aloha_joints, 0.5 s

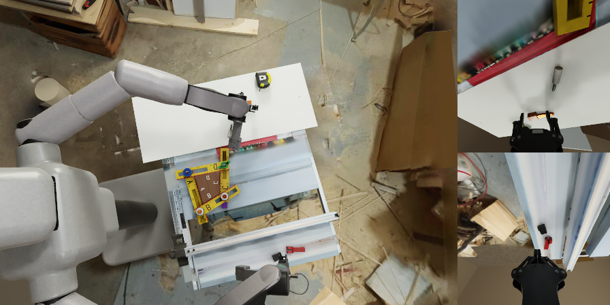R joints 94 39 -110 -58 -34 -48 45, 609 -318 72, 33 -8 -94, 22 98 0, 0. L joints -94 20 131 -48 -9 6 -60, 618 295 19, 24 32 -92, -90 44 -8, 61. Camera 460 -84 1135, 4 18 -98, 97 -23 0
[-1.632, 0.341, 2.281, -0.837, -0.156, 0.097, -1.054, 0.86, 1.637, 0.673, -1.924, -1.005, -0.600, -0.829, 0.788, 0.00]

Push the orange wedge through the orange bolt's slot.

[-1.584, 0.240, 2.277, -0.679, -0.197, 0.201, -1.143, 0.80, 1.637, 0.673, -1.924, -1.005, -0.600, -0.829, 0.788, 0.00]
